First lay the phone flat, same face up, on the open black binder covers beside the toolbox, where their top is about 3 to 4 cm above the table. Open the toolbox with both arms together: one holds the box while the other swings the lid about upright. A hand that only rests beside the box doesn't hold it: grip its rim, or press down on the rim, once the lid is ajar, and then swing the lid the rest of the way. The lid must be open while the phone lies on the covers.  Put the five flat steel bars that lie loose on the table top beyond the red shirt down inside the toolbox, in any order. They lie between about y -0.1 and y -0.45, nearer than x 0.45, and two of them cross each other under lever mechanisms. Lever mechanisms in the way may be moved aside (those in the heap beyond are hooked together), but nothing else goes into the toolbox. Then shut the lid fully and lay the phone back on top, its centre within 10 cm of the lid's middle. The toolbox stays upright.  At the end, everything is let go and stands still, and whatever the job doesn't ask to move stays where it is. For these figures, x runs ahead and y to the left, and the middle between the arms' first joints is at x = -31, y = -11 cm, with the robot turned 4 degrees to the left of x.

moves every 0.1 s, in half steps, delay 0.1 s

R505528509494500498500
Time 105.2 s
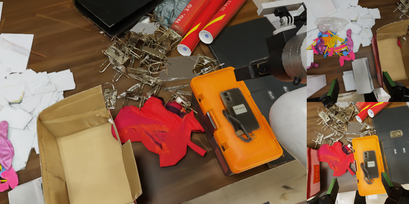C562 R560641348485588546595500532087e593599201 L390642289485588545594499534088e455598153

R511558515488502497500
R512564522486502496500
R512556524489500495500
R511556520489500495500
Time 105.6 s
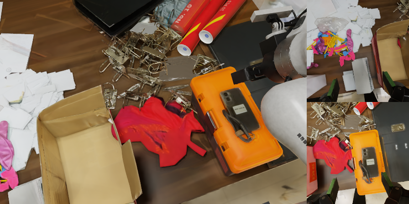C562 R562652350487591538595501531087e592593207 L390642289485588545594499534088e455598153

R512556518489500495500
R511558520489500495500
R513560521488502497500
R512556522488502497500
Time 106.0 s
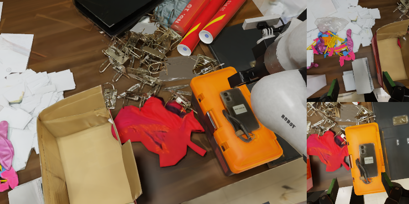C562 R564664354490595530595500530087e589586216 L390642289485588545594499534088e455598153

R512556522489500495500
R511558520487500495500
R511556520489502495500
R510556522489502495500
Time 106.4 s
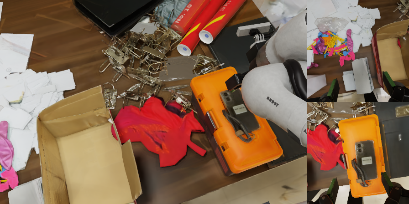C562 R566677357493598521596500529087e586578230 L390642289485588545594499534088e455598153

R510558522488500497500
R511558520488500497500
R510556524488500497500
R507554520488502497500
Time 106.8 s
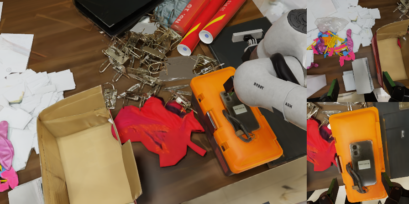C562 R569689361496599512596500529087e583574246 L390642289485588545594499534088e455598153

R509554521490502498500
R505532513
R502522510496500498500
R503520508494500498500
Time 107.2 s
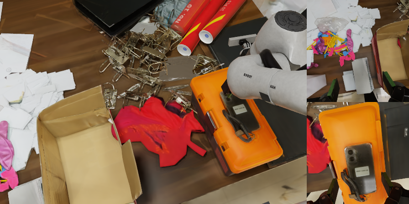C562 R571699364498600506596500528087e580572259 L390642289485588545594499534088e455598153

R504530510493500497500
R504524510
R501516507497500501500
R500512504
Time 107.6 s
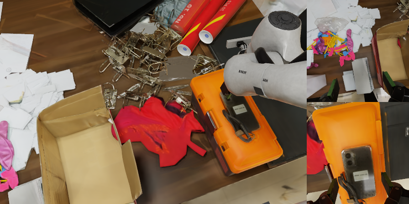C562 R571703365500600502596500528087e578572265 L390642289485588545594499534088e455598153

R500514506496500500500
R501514507
R502514505496500498500
R502510505
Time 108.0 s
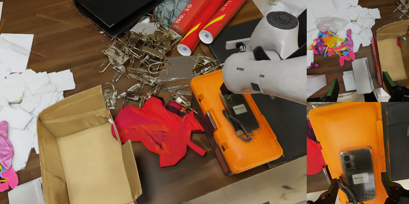C562 R572706366500600500596500528087e577573269 L390642289485588545594499534088e455598153

R500504504
R499502502
hold
hold
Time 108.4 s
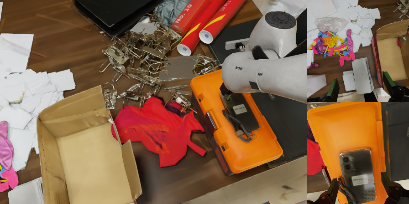C562 R572707366500600499596500528087e577573271 L390642289485588545594499534088e455598153

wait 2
R496516500
R494532500
R494528500
R497522501
R499516502
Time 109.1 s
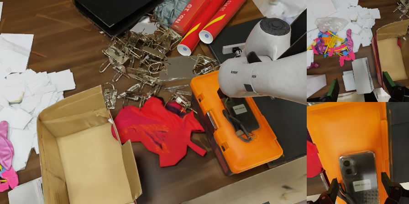C562 R571712366501600499596500528087e575573274 L390642289485588545594499534088e455598153

R500520500
R499518502
R499514502
R500514500
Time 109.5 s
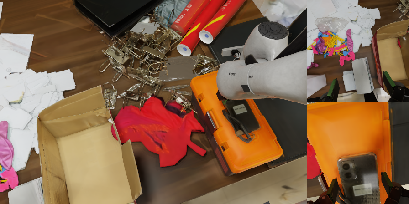C562 R571715366501600499596500528087e574574277 L390642289485588545594499534088e455598153

R500514500
R500512500
R499510502
R499510502
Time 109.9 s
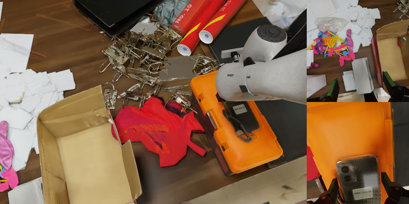C562 R571718366501600499596500528087e574574279 L390642289485588545594499534088e455598153

R499504502500500500474
R499500502500500500474
R499498502500500500476
R500498500500500500481
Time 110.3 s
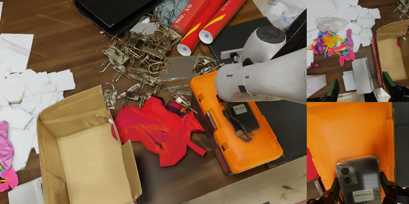C562 R571719366501600499596500528080e574575280 L390642289485588545594499534088e455598153

R500498500500500500481
R500498500500500500481
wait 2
R500490500 L525514508498496495485
R500482500 L551528519496490490485
R500480500 L557532524495490491488
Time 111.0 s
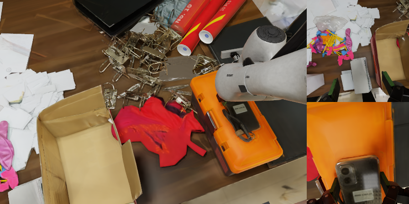C562 R571718366500600499596500528080e574574279 L393644290487589544593496536080e455598154

R517474501 L553528524497492492484
R533468503 L554530522498490490486
R540464504 L554530520498490490486
R549486503 L554530522496490490479
